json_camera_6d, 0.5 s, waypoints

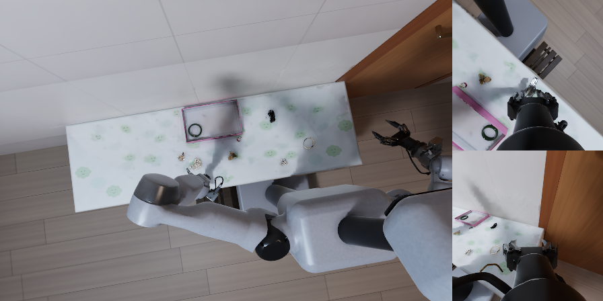R 710 -113 1067, -45 -60 66, 84 -54 8, 88. L -115 165 1208, -1 8 100, -61 79 -7, 37. Camera 1284, 0 -8 -100
{"right": {"position": [0.710, -0.113, 1.067], "rotation": [-0.312, -0.592, -0.743, 0.839, -0.539, 0.077], "gripper": 0.088}, "left": {"position": [-0.115, 0.165, 1.208], "rotation": [0.793, 0.608, -0.042, -0.609, 0.790, -0.067], "gripper": 0.037}}

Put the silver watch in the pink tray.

{"right": {"position": [0.710, -0.113, 1.067], "rotation": [-0.312, -0.592, -0.743, 0.839, -0.539, 0.077], "gripper": 0.088}, "left": {"position": [-0.105, -0.035, 1.212], "rotation": [0.980, 0.197, -0.006, -0.197, 0.977, -0.079], "gripper": 0.033}}
